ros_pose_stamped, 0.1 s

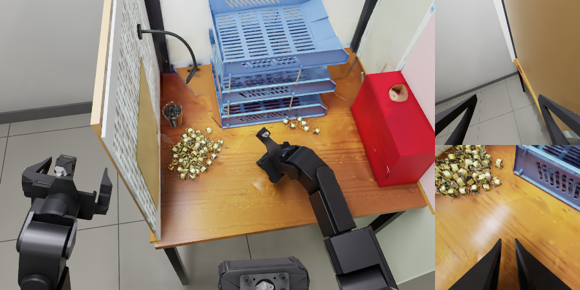R 495 -101 36, 46 42 -78, 67 -75 -1, 21. L 351 302 326, 93 -2 -36, -14 -95 -29, 99. Camera 30 51 931, 51 -3 -86, -6 -100 0
right_pose: {position: {x: 0.4951, y: -0.1013, z: 0.0357}, orientation: {x: -0.882, y: -0.335, z: -0.308, w: 0.120}}
right_gripper: {position: 0.0213}
left_pose: {position: {x: 0.3510, y: 0.3018, z: 0.3255}, orientation: {x: -0.814, y: 0.141, z: -0.557, w: 0.084}}
left_gripper: {position: 0.0994}

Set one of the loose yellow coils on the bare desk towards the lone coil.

right_pose: {position: {x: 0.5031, y: -0.0645, z: 0.0410}, orientation: {x: -0.873, y: -0.351, z: -0.312, w: 0.129}}
right_gripper: {position: 0.0214}
